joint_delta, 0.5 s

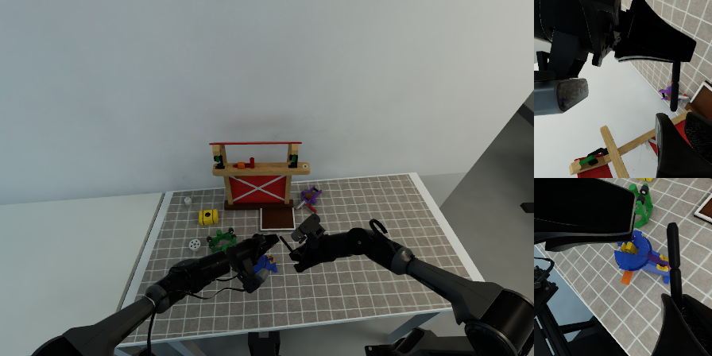R joints 36 78 -48 38 33 -31, 242 -54 177, 30 58 -76, 69 -68 -24, 7. L joints -33 74 -36 63 -26 50, 263 9 222, 49 -81 -32, 8 40 -91, 18. Camera -101 43 889, 67 -4 -75, -6 -100 0

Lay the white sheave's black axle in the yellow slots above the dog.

R500500500500500500493 L566526494348590349499
